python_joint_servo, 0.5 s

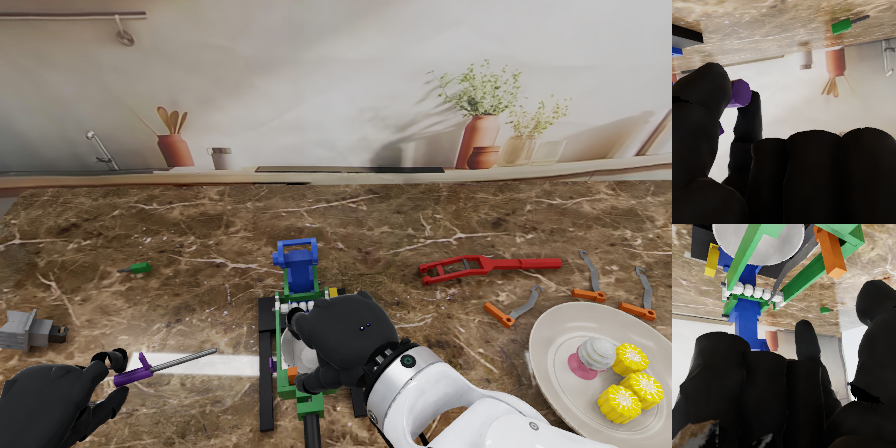R joints -69 -48 28 -122 -50 29 12, 365 24 174, -3 71 -70, -99 -12 -8, 41, tips -4 -122 203, 10 -171 195, -25 -133 94, -8 -135 88, 8 -125 80. L joints 126 -44 -79 -104 57 14 42, 362 269 113, 53 -59 -61, 84 28 46, 13, tips -1 138 196, 5 154 185, -23 131 94, -13 128 84, 4 124 76. Camera 160 -10 625, 69 0 -73, 0 -100 0
right.servo_j([-1.207, -0.840, 0.486, -2.128, -0.875, 0.508, 0.213])
right.gripper.move(0.041)
right.move_thumb(-0.004, -0.122, 0.203)
right.move_index(0.010, -0.171, 0.195)
right.move_middle(-0.025, -0.133, 0.094)
right.move_ring(-0.008, -0.135, 0.088)
right.move_little(0.008, -0.125, 0.080)
left.servo_j([2.197, -0.771, -1.379, -1.817, 0.988, 0.243, 0.727])
left.gripper.move(0.013)
left.move_thumb(-0.001, 0.138, 0.196)
left.move_index(0.005, 0.154, 0.185)
left.move_middle(-0.023, 0.131, 0.094)
left.move_ring(-0.013, 0.128, 0.084)
left.move_little(0.004, 0.124, 0.076)

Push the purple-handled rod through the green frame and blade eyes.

right.gripper.move(0.042)
right.move_thumb(-0.003, -0.122, 0.203)
right.move_index(0.010, -0.170, 0.195)
left.servo_j([2.110, -0.792, -1.260, -1.727, 1.148, 0.196, 0.861])
left.gripper.move(0.000)
